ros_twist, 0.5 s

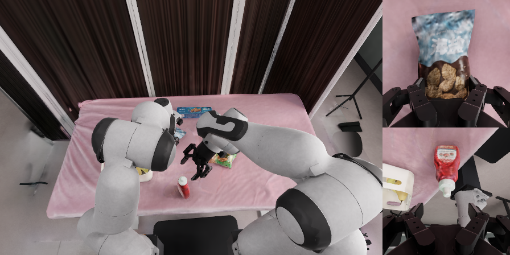R 272 15 218, -34 62 -70, -88 -48 0, 78. L 528 116 40, 0 0 -100, -66 -75 0, 68. Camera -124 1 1102, 57 -1 -82, -5 -100 -2

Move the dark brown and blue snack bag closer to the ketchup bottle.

right_twist: {linear: {x: 0.000, y: 0.000, z: 0.000}, angular: {x: 0.00, y: 0.00, z: 0.00}}
right_gripper: {position: 0.078}
left_twist: {linear: {x: -0.010, y: -0.010, z: -0.027}, angular: {x: 0.00, y: 0.00, z: 0.00}}
left_gripper: {position: 0.068}
